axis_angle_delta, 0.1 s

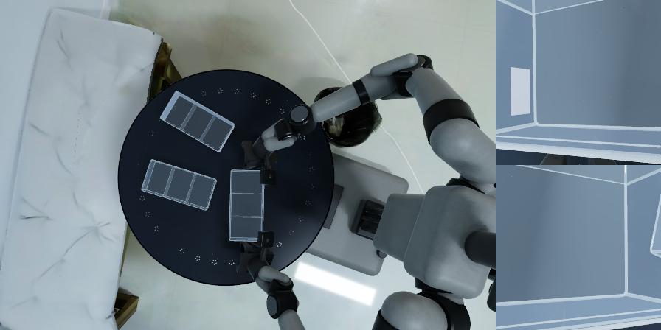R 438 -14 56, 24 60 -76, 83 27 49, 10. L 369 206 59, 54 -35 -76, -84 -25 -48, 9. Camera 419 40 1216, 2 -5 -100, -94 -34 0

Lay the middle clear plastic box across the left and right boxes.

right position: 0.1 0.6 2.0; rotation: 0.84 0.09 0.53 1.1; gripper: 0.9
left position: 0.6 -0.9 1.9; rotation: -0.82 -0.15 -0.56 1.7; gripper: 1.0
